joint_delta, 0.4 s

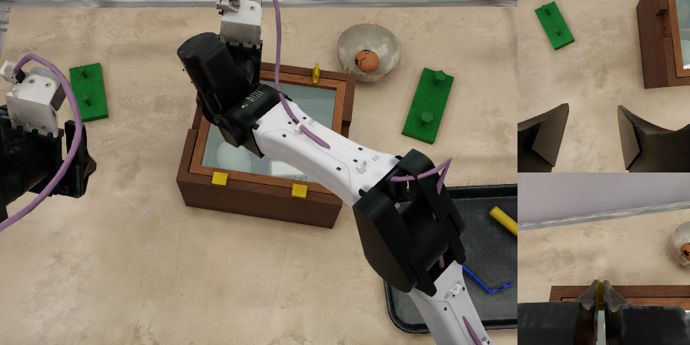R joints 44 133 110 -6 48 24, 523 24 143, 93 -15 -34, -16 -99 -1, 5. L joints -2 62 55 -33 10 9, 309 270 202, 74 -20 -65, -26 -97 0, 60. Camera 0 2 855, 40 0 -92, -1 -100 0

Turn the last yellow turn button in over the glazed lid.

R500501503496501503499 L500500500500500500501
